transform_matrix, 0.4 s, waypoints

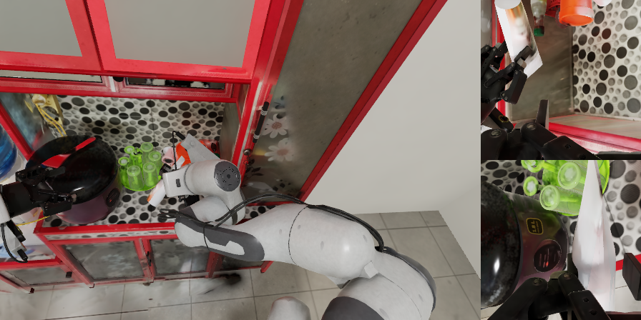R 508 23 314, 48 40 -78, -30 -76 -58, 42. L 448 265 415, 62 -69 -37, 75 66 2, 88. Camera -2 -12 1095, 59 -21 -78, -13 -98 17
right matrix: 0.823 -0.300 0.482 0.508 -0.513 -0.758 0.403 0.023 0.245 -0.579 -0.778 0.314; gripper: 0.042
left matrix: -0.233 0.749 0.620 0.448 0.289 0.662 -0.691 0.265 -0.929 0.018 -0.370 0.415; gripper: 0.088

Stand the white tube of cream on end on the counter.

right matrix: 0.775 -0.344 0.530 0.529 -0.445 -0.893 0.071 0.034 0.449 -0.291 -0.845 0.266; gripper: 0.003
left matrix: -0.255 0.743 0.619 0.448 0.275 0.669 -0.691 0.261 -0.927 -0.006 -0.375 0.415
